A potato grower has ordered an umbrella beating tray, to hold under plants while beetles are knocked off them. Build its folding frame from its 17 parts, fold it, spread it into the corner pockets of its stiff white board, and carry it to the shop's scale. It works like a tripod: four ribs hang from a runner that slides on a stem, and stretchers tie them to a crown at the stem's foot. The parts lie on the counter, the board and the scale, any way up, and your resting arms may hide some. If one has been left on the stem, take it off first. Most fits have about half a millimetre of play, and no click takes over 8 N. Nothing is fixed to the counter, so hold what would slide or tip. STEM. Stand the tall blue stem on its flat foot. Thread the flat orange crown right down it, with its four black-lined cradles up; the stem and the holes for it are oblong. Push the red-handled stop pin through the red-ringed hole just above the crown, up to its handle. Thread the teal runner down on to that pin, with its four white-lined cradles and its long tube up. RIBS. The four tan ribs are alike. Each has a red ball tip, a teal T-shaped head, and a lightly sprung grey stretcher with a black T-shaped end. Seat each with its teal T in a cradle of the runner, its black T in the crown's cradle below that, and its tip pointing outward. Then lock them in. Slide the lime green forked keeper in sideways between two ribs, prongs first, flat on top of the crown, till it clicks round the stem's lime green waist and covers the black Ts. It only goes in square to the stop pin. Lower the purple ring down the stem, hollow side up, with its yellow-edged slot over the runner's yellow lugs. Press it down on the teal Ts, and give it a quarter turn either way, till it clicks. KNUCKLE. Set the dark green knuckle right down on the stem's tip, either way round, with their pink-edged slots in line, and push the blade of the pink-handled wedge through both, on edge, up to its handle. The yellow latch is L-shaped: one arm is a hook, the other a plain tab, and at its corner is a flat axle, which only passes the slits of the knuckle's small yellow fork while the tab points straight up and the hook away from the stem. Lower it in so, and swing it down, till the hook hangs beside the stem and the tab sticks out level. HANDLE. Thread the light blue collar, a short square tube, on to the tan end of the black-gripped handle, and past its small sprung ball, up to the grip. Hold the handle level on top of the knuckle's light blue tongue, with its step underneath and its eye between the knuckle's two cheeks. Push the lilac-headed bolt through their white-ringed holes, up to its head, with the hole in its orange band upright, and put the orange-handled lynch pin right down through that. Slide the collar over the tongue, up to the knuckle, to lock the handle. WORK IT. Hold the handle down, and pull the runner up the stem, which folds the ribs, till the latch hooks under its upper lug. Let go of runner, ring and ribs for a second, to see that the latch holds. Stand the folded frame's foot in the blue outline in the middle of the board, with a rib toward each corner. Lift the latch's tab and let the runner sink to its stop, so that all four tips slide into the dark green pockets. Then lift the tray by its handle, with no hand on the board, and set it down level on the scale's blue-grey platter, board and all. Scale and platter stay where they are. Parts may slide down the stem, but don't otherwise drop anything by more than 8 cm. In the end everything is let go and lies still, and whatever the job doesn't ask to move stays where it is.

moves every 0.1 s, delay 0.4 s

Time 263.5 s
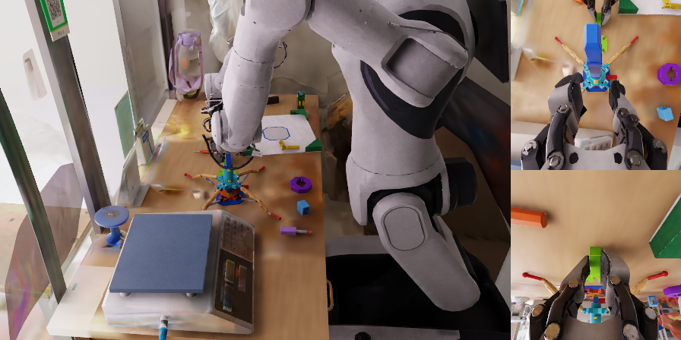C536 R476710549503597477599500512014e523594594 L483667499488570570599501516032e511547437

hold
hold
R500494500 L499507507
R500489500 L498513513
R498488493501499500490 L499513514
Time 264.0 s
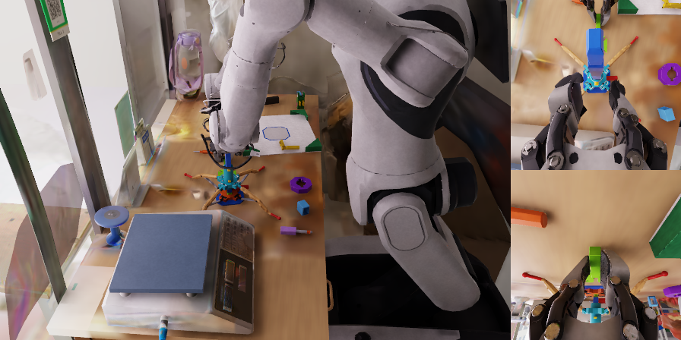C536 R476710549503597477599500512014e523593594 L483668499488570570599501515032e510548437

R498491486501497500490 L499511511
R498495487500497500490 L499506506
R499497489 L499505505
R499498490500499500490 L498505505
R500498488 L499506506
R500499493 L499504503
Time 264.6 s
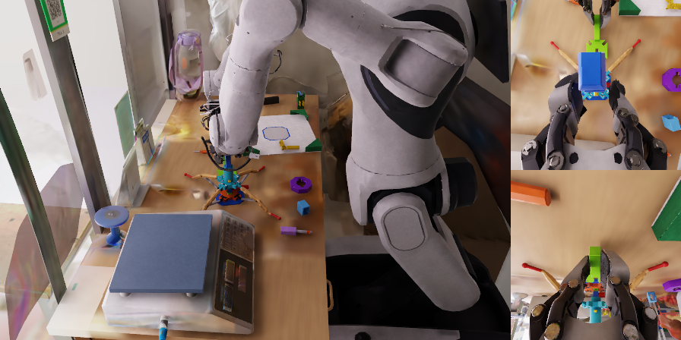C536 R475706545503597478599500515014e522591593 L482673504489570570599501515032e508553440

R500499494 L500501501500500500469
R501500494 L499500500500500500469
R501500493 L499500500500500500482
R502500493 L499500500500500500487
R501500493e496496494 L500500500500500500486
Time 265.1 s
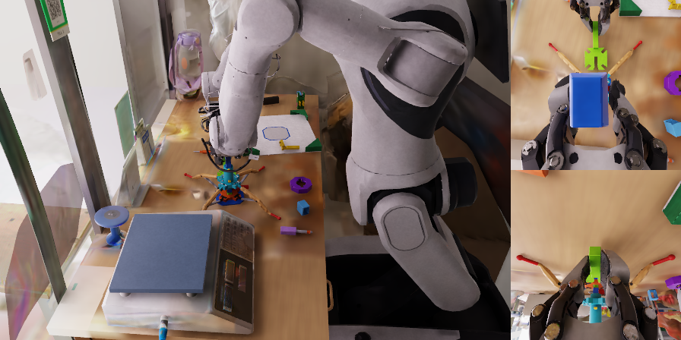C536 R475705541504597478599500516014e521590591 L482675506489570570599501515026e507555442

R501500495e497496495 L500500500500500500486
hold
hold
hold
L500501500
